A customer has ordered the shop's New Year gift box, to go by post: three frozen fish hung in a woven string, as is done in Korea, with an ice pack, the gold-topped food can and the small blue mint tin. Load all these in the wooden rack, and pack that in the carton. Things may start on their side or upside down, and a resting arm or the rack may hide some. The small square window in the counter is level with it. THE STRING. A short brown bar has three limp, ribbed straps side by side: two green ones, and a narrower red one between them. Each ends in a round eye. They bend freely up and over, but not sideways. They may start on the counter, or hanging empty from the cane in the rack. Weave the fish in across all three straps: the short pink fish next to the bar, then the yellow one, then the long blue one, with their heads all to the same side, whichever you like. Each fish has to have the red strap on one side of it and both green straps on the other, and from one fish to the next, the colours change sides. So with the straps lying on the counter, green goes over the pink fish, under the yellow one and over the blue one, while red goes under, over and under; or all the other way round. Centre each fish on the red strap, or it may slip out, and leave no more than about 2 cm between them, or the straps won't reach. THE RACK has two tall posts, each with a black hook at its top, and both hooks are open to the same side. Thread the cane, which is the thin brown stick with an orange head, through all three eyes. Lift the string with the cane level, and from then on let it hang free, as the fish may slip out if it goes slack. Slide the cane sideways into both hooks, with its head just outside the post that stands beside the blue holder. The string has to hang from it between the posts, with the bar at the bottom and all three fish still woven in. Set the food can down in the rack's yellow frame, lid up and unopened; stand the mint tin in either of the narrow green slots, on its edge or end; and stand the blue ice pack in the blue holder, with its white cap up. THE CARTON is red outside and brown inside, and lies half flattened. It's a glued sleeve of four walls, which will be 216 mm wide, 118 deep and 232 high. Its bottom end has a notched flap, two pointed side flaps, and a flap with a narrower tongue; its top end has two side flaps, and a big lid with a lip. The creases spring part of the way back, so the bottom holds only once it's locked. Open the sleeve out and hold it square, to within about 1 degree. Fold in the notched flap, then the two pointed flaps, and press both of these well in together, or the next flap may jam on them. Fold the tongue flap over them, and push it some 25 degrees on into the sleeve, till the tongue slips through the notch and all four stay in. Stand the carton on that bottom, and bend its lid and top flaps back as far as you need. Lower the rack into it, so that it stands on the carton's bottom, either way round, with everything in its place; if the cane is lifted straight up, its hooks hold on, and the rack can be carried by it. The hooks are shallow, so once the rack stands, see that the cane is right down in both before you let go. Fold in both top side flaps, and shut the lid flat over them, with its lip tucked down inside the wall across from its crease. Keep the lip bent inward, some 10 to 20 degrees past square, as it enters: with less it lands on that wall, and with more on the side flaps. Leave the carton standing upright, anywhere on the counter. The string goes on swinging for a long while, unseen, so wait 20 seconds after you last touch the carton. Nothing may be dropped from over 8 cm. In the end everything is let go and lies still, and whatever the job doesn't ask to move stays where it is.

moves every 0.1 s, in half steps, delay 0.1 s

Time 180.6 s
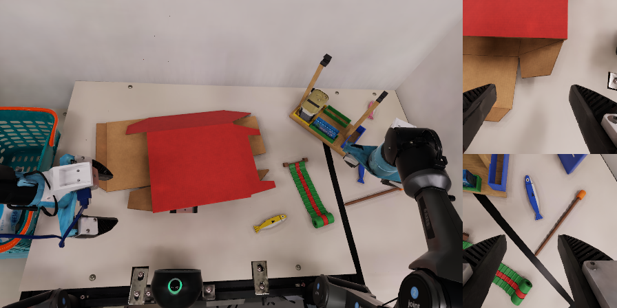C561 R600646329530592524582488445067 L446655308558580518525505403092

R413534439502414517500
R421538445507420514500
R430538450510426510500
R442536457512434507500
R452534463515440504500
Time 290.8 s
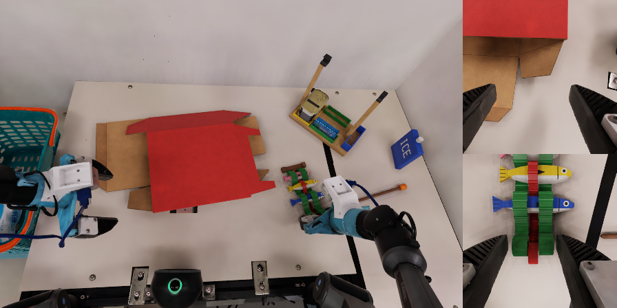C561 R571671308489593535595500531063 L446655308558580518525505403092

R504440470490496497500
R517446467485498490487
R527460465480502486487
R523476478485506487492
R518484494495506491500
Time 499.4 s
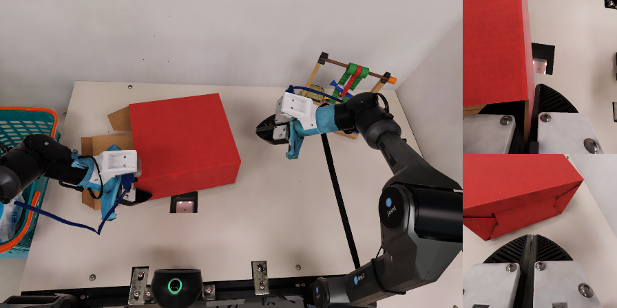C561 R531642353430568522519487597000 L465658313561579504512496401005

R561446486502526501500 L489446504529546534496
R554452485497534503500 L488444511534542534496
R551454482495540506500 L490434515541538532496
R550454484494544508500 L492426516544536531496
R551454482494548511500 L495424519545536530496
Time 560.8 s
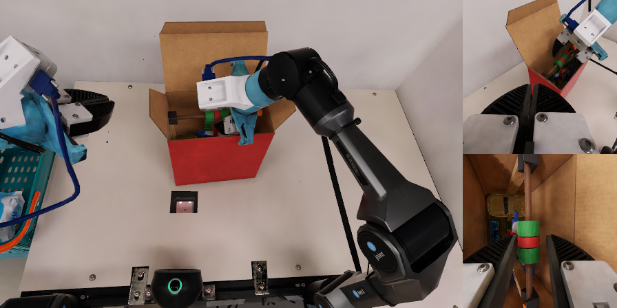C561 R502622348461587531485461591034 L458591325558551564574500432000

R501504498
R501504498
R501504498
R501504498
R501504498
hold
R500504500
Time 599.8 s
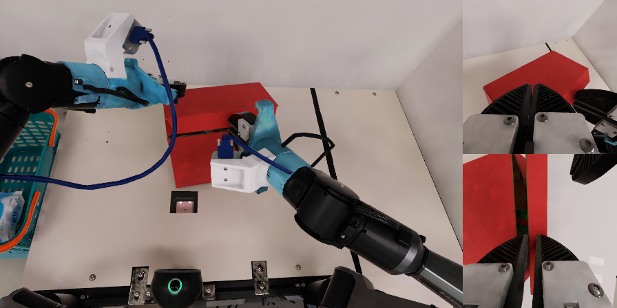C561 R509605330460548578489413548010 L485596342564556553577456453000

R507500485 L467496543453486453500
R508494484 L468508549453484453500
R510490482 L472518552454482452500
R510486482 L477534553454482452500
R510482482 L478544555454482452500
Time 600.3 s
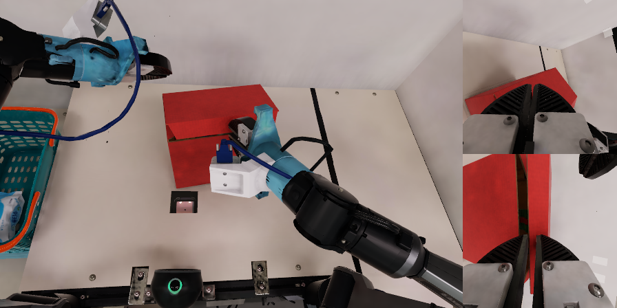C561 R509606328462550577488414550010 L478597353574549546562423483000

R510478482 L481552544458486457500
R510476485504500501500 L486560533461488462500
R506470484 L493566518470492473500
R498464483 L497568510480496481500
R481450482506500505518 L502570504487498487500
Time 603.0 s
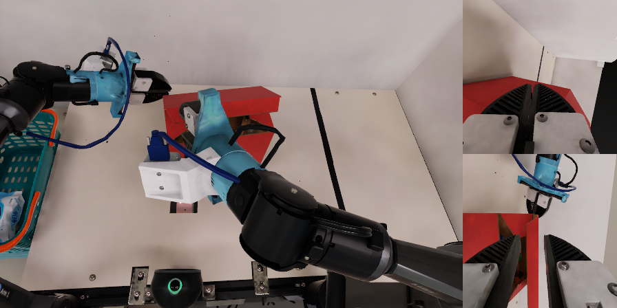C561 R488591319459551576487415551030 L475622363581542542538409518000

R503484500 L501500496
R503486500 L501498496
R503488500 L501498496
R503488500 L501498496
R503490500 L501498496
R503490500 L502498494
R503492500 L503498497
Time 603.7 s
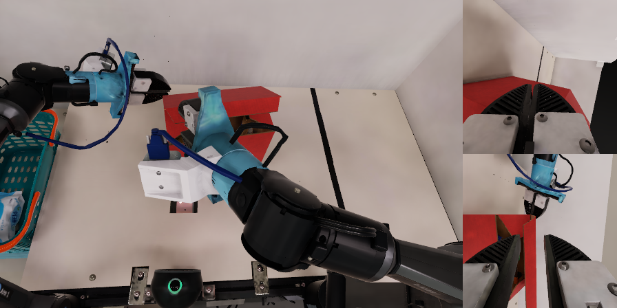C561 R488589319458550576488414550030 L475623363581541542537409518000

R503492500 L503498497
R503492500
R503492500
R504492501
R504492501
R502494501
hold
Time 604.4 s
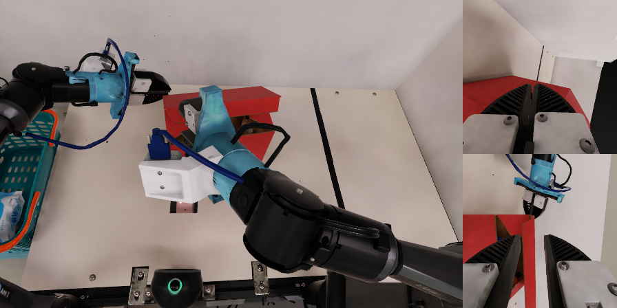C561 R488589319458550576489414550030 L475623363581541541537409518000

hold
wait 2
R492500506503498503500 L502500491
R484502513505496504500 L505500481501502498500
R480510517503496503500 L506498477
R481522523 L508496478
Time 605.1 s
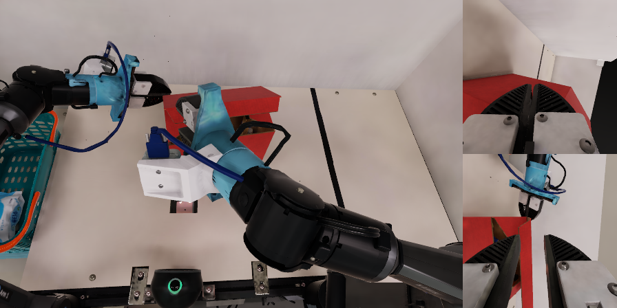C561 R487587320455547576489413548030 L475623361581541541537409519000

R487528523 L507496482
R489532519498502496500 L507496485
R493530515 L505496491
R494526513 L503496497
R494522511
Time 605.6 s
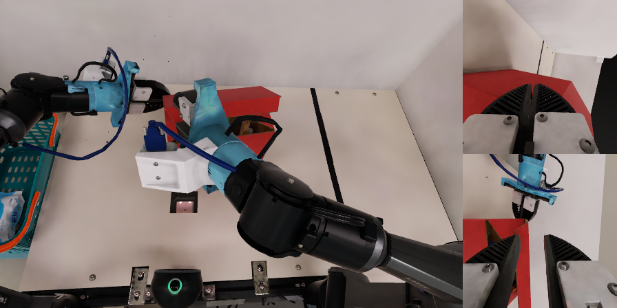C561 R486589323455546577490412547030 L476623357582541540536409518000

R494520508
R493520505
R495520503
R495520503
R497516503
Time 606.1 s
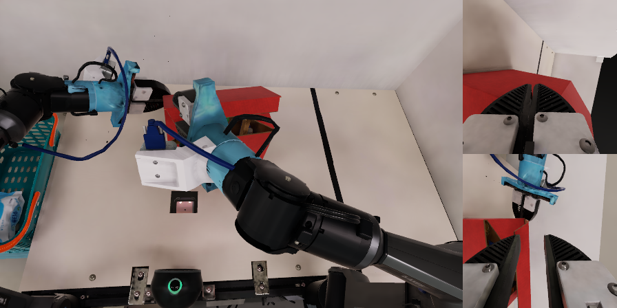C561 R485590324456546577489412547030 L476623357582541541536409518000

R497512503
R497512503
R497512503
R497510503
R497510503
R497510500
R497510500
R497510500
R497510500
R497510500
R497510500
R497508500
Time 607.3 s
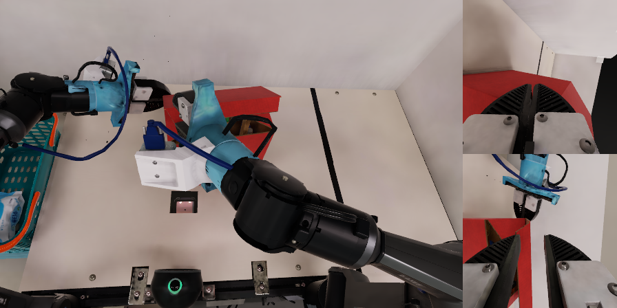C561 R485591324456547577489413547030 L476623357582541541537409518000

R499504502
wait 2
R499504502
R497506503
R497508503
R497508503
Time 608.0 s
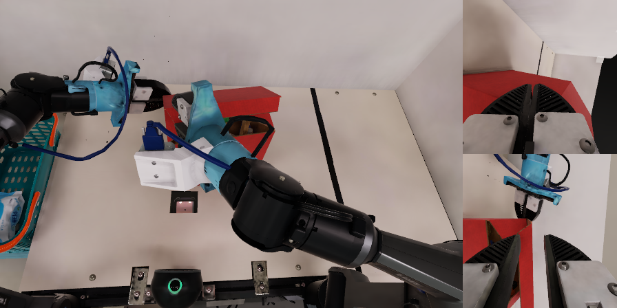C561 R485592324456547576489413548030 L476623357582541541537409518000

R499508504
R499508504
R500508503
R500510503
R500508503501502498500
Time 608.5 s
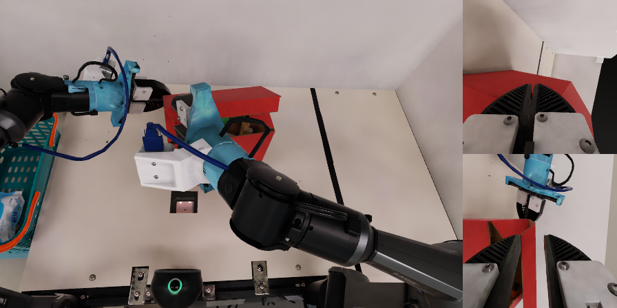C561 R485594325456548576489413548030 L476623357582541541537409518000

R502504504
hold
hold
hold
hold
hold
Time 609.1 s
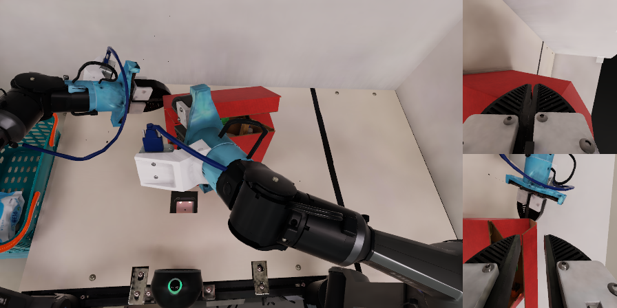C561 R485594325457548577489413548030 L476623357582541541537409518000

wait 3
R503500497
R505498494
R507496495
R507492495
R504486498
R503482500
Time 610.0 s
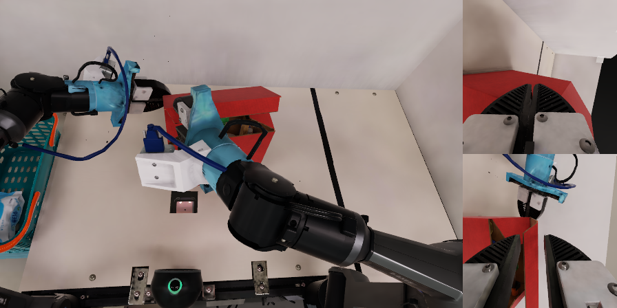C561 R485595325458548577489413548030 L476623357582541541537409518000

R501482498
R500486497
R498492499
R498492499
R497494500
R494494501
R493496502
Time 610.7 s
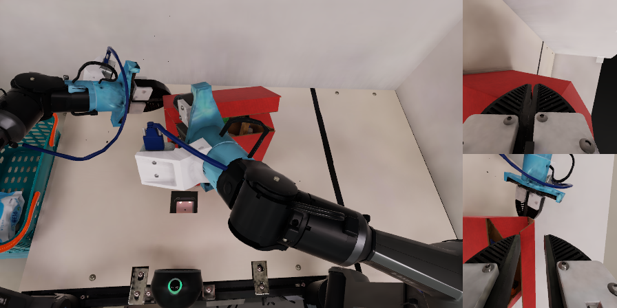C561 R485593326458547577489413547030 L476623357582541541537409518000

R493496502
R495494503
R493494505
R493494505
R492494504
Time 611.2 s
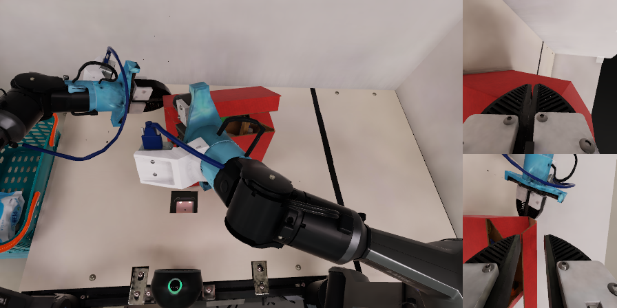C561 R485594326459548577488413548030 L476623357582541541537409518000

R493494502
R495492503
R496492502
R496494499
R496492499
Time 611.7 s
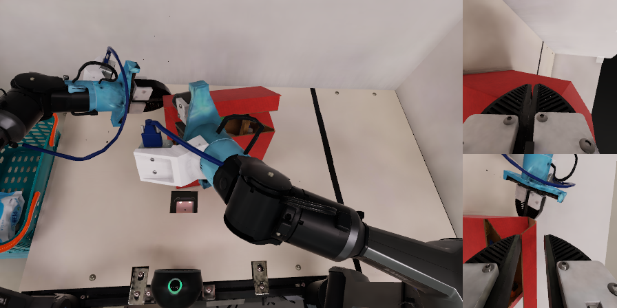C561 R485595327459548577488413548030 L476623357582541541537409518000

R496492499
R496492499
R494492498
R496492499
R496492499
R496492499
R496492499
R496494499
R496494499
R497494500
R498496499
R498496499
R498496499
R498496499
R498496499
R498496499
R498496499
R498496499
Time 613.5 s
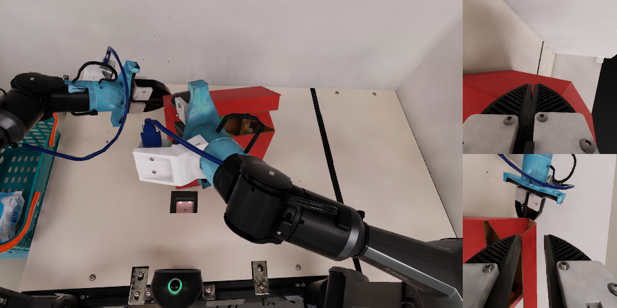C561 R484594327458548577488413548030 L476623357582541541537409518000

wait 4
R504498498
R507498495500502500500
R509500489496502499500
R513504485490504500500
R511502486483502499500
R510498488477502496500
R503488497484500494500
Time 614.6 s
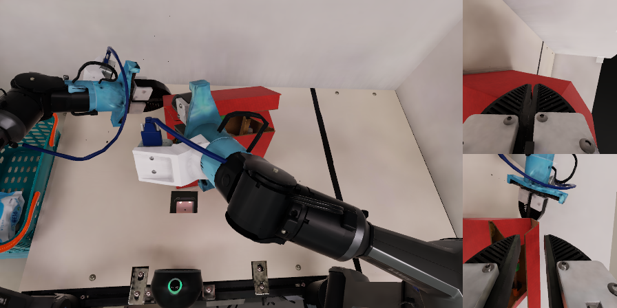C561 R484593325457552574489416553030 L476623357582541541537409518000

R502486510492500494500
R502494510497500495500
R505502507
R505506504
R506508502
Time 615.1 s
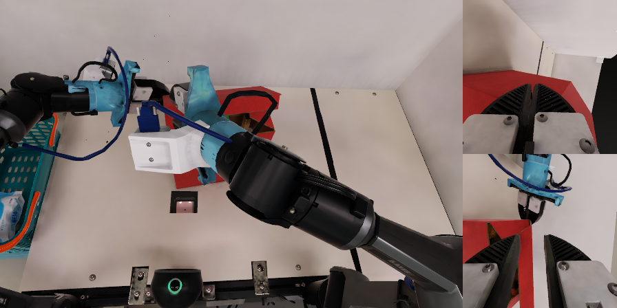C561 R484590326457555571488418556030 L476623357582541541537409518000

R506508502
R506508502
R506508502
R506508502
R506508502
R504508501
R502506501
hold
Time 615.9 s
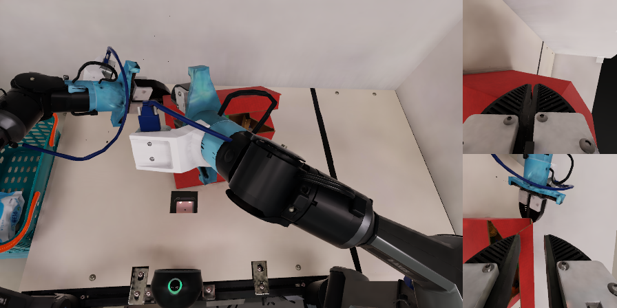C561 R485591326458556571487419557030 L476623357582541541537409518000

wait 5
R499502502
R497504503
R496504505
R496502505
R495502506
R493502505
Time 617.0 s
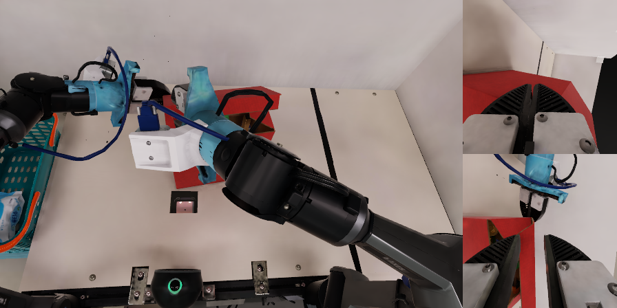C561 R484592327459557571487419557030 L476623357582541541537409518000

R493500505
R492502506
R492502506
R492504506
R493504505
R493504505
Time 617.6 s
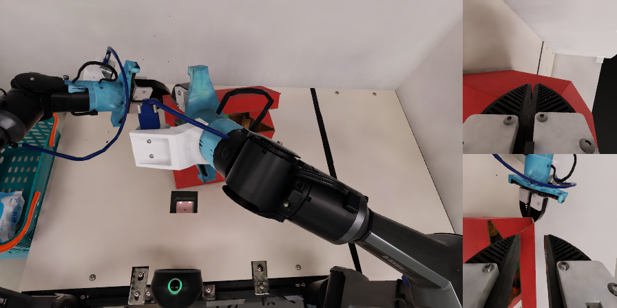C561 R484592327459557571487419558030 L476623357582541541537409518000

R493504505
R493504505
R493504505
R493504505
R493504505
R495504503
R493506502
R493506502
R493506502
R494506501
R495506503
R496506502
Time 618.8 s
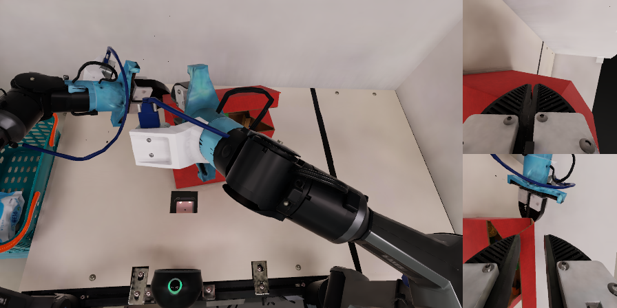C561 R484592328458557571488419557030 L476623357582541541537409518000

R496506502
R496506502
R496506502
R496506502
R496506502 L501500498
R495508503 L503500497
R495508503 L503500497
R496508505 L504500495
R498508506 L505500494
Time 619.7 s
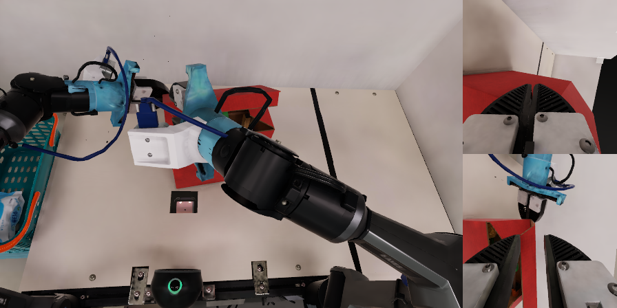C561 R483592328458556571488419557030 L476623358581541542537409518000

R498508506 L505500494
R499508504 L505500494
R499510504 L506500492
R499510504 L506500492
R499510504 L506500492
R500510503 L506500492
R499510502 L506500492
R499510502 L506500492
R499510502 L506500492
R499510502 L506500492
R499510502 L505500494
R500510503 L505500494
R500510503 L505500494
R500508503 L505500494
R500508503 L505500494
R500508503 L505500494
R499510502 L505500494
R499508502 L505500494
R500508503 L505500494
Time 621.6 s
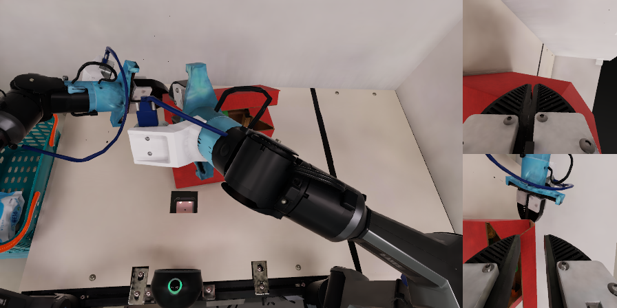C561 R483591328457556571488418557030 L476623358581541543536409518000

R500508503 L505500494
R500508503 L504500495
R500508503 L504500495
R500508503 L504500495
R500508503 L504500495
hold
R502478491 L492502509
R504476493 L494502508
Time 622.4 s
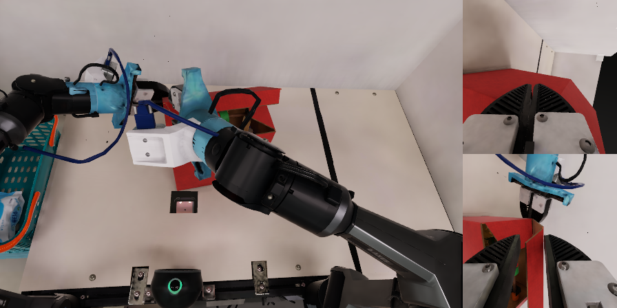C561 R483596330460558571485420558030 L477623356582540540537408517000

R504476493 L494502508
R505476491 L494502508
R503474490 L494502508
R503474490502498507500 L494502508
R507474488502500504500 L494502508
R510474485 L494502508
R514472480 L494502508
R516470477 L495502506
R519468474 L495500506
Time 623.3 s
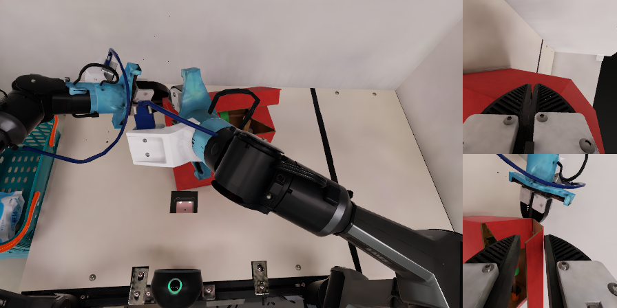C561 R483596330461559571485420558030 L477623356582540540537408517000

R519466471502500507500 L495500506
R520466473502498510487 L495502506
R519468474502498510487 L495502506
R519468477502498510487 L495502506
R516472477502500510493 L495500506
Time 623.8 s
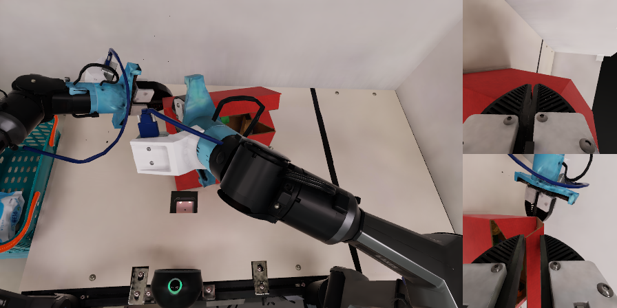C561 R484597327460559570484420558018 L477623356582540540536408517000

R517474480501500508500 L495500506
R517476480502500507500 L495502506
R517476483502500507494 L495500506
R516476484502500507494 L495500506
R514474486501502506495 L495500506
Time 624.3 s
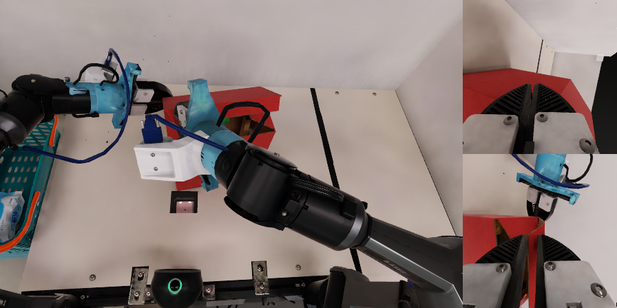C561 R485597325459559570484420558012 L477623356582540540536408517000

R513476487 L495500506
R513476487 L495500506
R513476487 L495500506
R513476487501502506504 L495500506
R513476487 L496500505
R513476487 L499500504
R513476487
R513476487 L499500504
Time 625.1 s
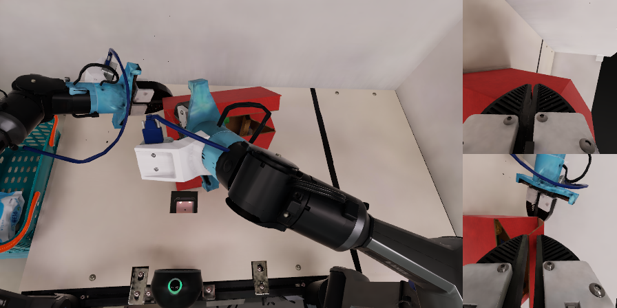C561 R485596325459558570484420557011 L477623356582540540536408518000

R513480490 L496500505
R509482495 L496500505
R505486497 L499500504
R503486500
R503486500 L499500504
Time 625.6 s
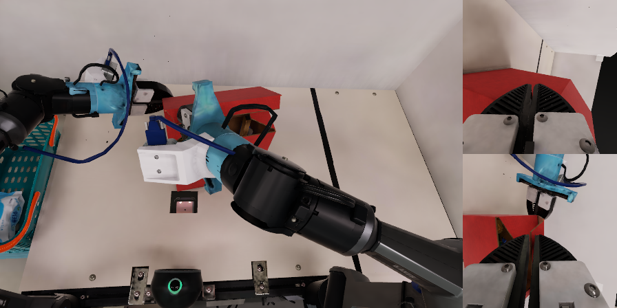C561 R486596324459558570485420558006 L477622356582540540536408518000

R503486500 L497500503
R503486500 L497500503
R503486500 L497502503
R503488500
R500488500
R497492500500498503514
R494494501
R494496501502498501496
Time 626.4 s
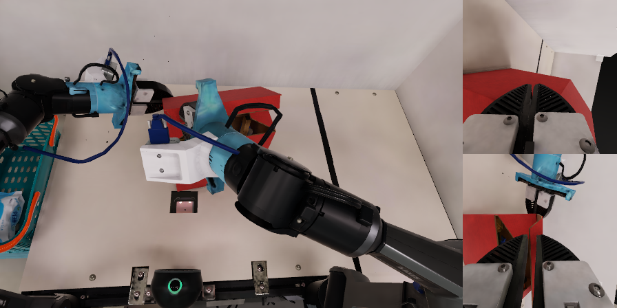C561 R487594324459558570486420558014 L477622356582540540536408518000

R493496499502498501490
R493496499502498501495
R494496501
R494496501
R494496501
R494496501
R494496501
R494498501
R497498500
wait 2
R497500500
L501498498
R496500499
R498504499 L503500497
R498506496 L502500494
R498506499 L502500494
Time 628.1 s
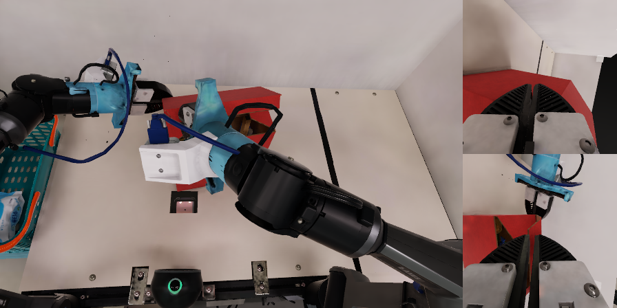C561 R487594323458558570486419558006 L477623356582540541537409517000

R498506499 L504500493499502502500
R500504500 L504500493
R497506500 L504498493
R497506503 L504498493
R496508505 L502496494
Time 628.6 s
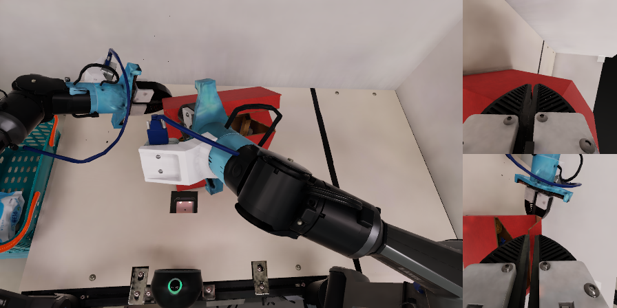C561 R487594323458557570486419558006 L477623356582541541537409517000

R495510506 L502496494
R495512506 L504496493
R495514506 L504496493
R498516506 L504496493
R499516507 L502496494
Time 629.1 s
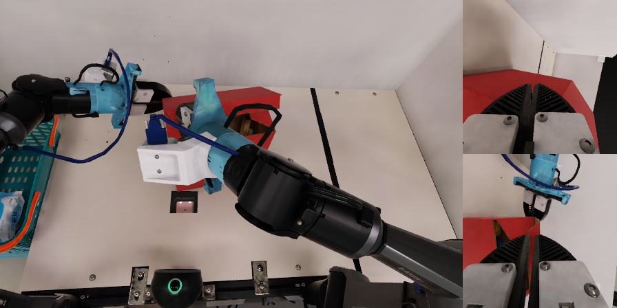C561 R486593323457556570487419557006 L477623356582541541537409517000

R499516507 L504496493
R501516506 L502496494
R501516506 L502496494
R499516504 L502496494
R499514504 L502496494
R501514506 L502496494
R501514506 L502496494
R501514506 L502496494
R499514504 L504496495
R499514504 L503498497
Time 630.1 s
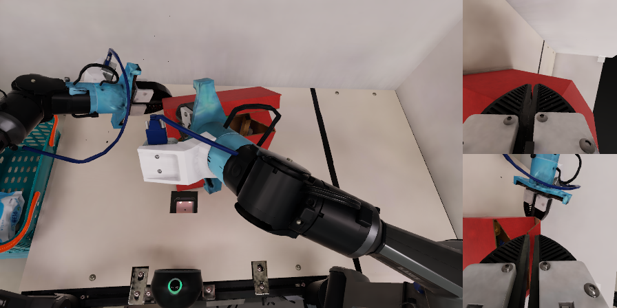C561 R486594323457556570487419557006 L477623356581541541537409518000

R499512504
R499512504
R499512504
R499512504
R499512504
R499512504
R499512504
R500512503
R500512503
R500512503
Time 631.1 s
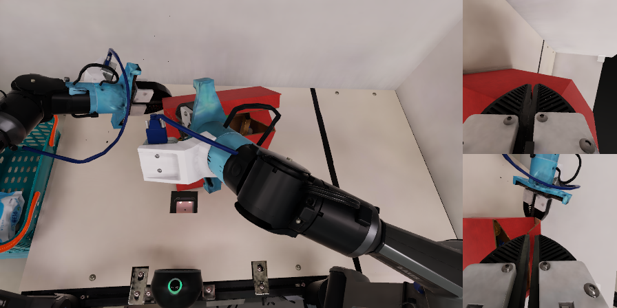C561 R486594324456556570487419557006 L477623356582541541537409518000

R500510503
R502510501
R502510501
R502510501
R502508501
R502508501
R502504501
hold
R501502498
R501502496498498499500
R501502493
R502504491
R503508490
R503510487
R503514487
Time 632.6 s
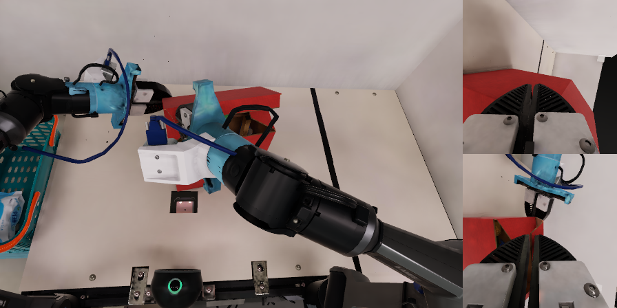C561 R486595324457556570486419557006 L477623356582541541537409518000

R505514488
R505516488
R505518488
R505518488
R505518488
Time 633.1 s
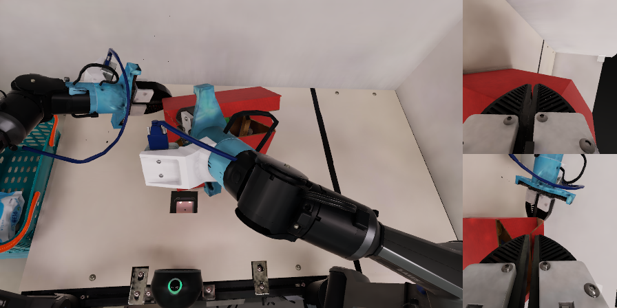C561 R486596323456556571487418556006 L477623356582541540537409518000

R505520488
R505522488
R506520489
R505518491
R503516490
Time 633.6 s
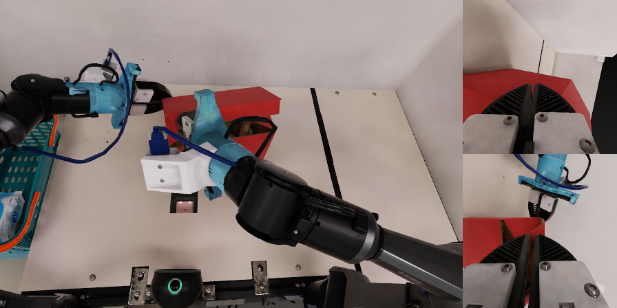C561 R486598322456556570486418556006 L477623356582541540537409518000

R502512491
R504512493
R504512493
R504512493
R504512493
R504512493
R502512491
R502512491
R504510493
R504510495
R504510495
R504510495
R504510495
R504510495
R502510494
R504510493
R502510494
R504510495
R506508492
R508508491
R510506488
R511502486
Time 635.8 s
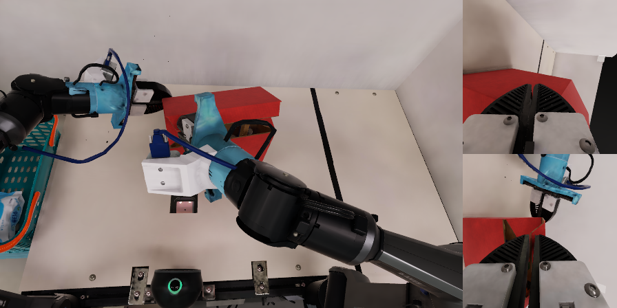C561 R486599322456556570486419556006 L477623356582541540537409518000

R511498483
R511492481
R508488481
R507484485
R505484491
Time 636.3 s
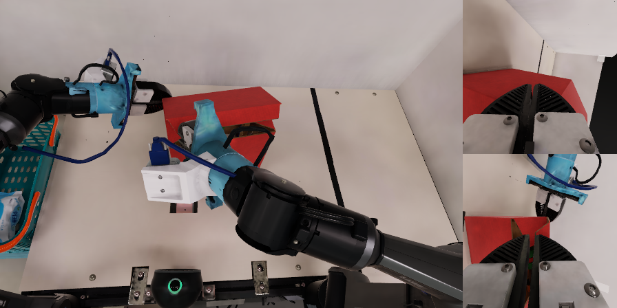C561 R487600319458558569485420558006 L477623356582541540537409518000

R505480494
R505478497
R507474498
R506468499502500504500
R506462502
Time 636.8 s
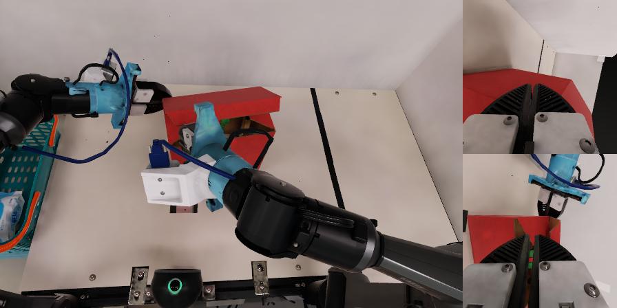C561 R487601319458559569484420559006 L477623356582541540537409518000

R505458504
R503462505502496504500
R504470508502498501494
R502478510502498501494
R501480506
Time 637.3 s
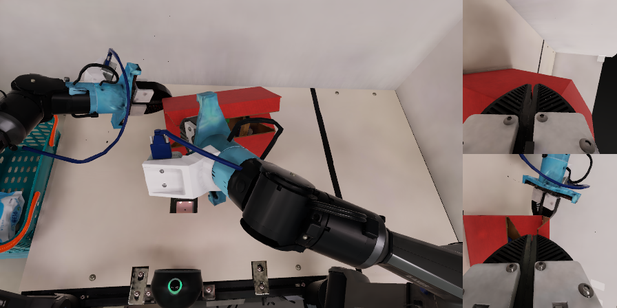C561 R488596320457558569485420558000 L477623356582541540537409518000

R499484502
R496484499
R496484499
R498484499
R498484499
R498484499
R498484499
R498484499
R498484499
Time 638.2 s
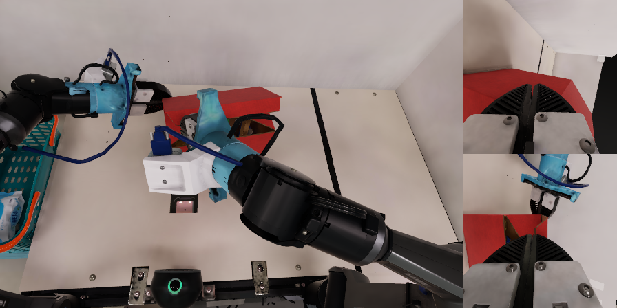C561 R488596321458558569484420558000 L477623356582541540537409518000

R498488499
R500492497
R501496498
R501496498
R501496498
R501496498
R501496498
R501496498
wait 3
R500498500
R497498503
R497500503
